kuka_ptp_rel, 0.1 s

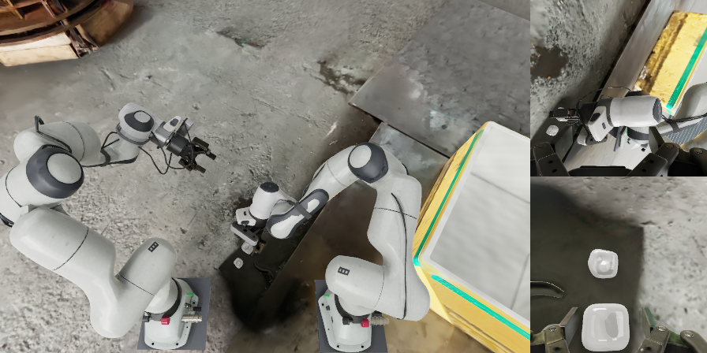R joints 161 -71 -136 -130 -62 156 -72, 223 61 16, -42 29 -86, 58 81 -1, 72. L joints 62 37 -56 -120 -24 107 18, 464 191 314, -34 -81 -47, 18 -55 82, 87. Camera -121 -23 1302, 48 0 -88, 1 -100 0

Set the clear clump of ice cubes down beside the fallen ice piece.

R: PTP_REL {A1 -0.09, A2 0.01, A3 0.09, A4 -0.02, A5 -0.04, A6 -0.09, A7 0.02}
R: GRIP(72.1)
L: GRIP(87.6)
